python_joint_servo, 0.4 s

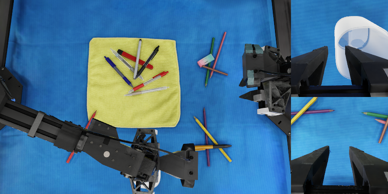R joints 1 -42 52 0 57 3, 0 -252 166, 0 37 -93, 100 -4 -1, 25. L joints -21 28 -13 3 64 -19, -177 -18 103, -2 -19 -98, -100 5 1, 20. Camera -162 4 791, 22 -1 -98, 1 -100 2
right.servo_j([0.017, -0.729, 0.911, -0.007, 1.003, 0.055])
right.gripper.move(0.025)
left.servo_j([-0.369, 0.487, -0.220, 0.052, 1.120, -0.337])
left.gripper.move(0.020)

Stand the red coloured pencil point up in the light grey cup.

right.gripper.move(0.026)
left.servo_j([-0.372, 0.508, -0.208, 0.060, 1.120, -0.342])
